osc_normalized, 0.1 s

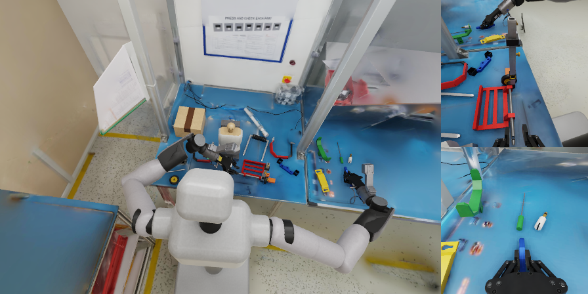R 402 -672 17, 85 12 -51, 14 -99 0, 10. L 346 -88 74, -14 -75 -64, -98 20 -2, 23. Camera -199 -34 1173, 52 3 -85, 7 -100 1

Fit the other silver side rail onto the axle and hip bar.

[0.000, 0.000, 0.000, 0.000, 0.000, 0.000, 1.00, -0.012, 0.079, 0.027, -0.018, 0.011, 0.006, 0.33]
